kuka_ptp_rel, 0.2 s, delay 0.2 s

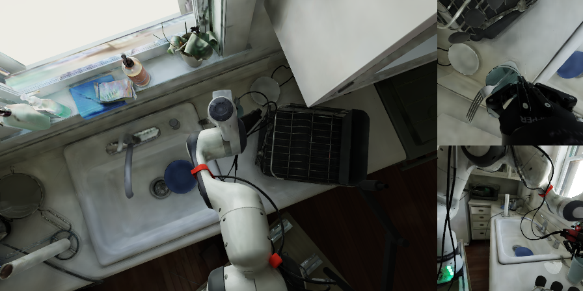R joints -23 26 -8 -101 -3 132 -37, 582 -357 130, 3 -13 -99, -17 98 -14, 5. Camera 438 -192 1151, 9 -8 -99, -64 -77 0

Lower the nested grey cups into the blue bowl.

PTP_REL {A1 2.30, A2 -4.91, A3 1.08, A4 -5.57, A5 -1.44, A6 0.44, A7 4.01}
GRIP(0.0)
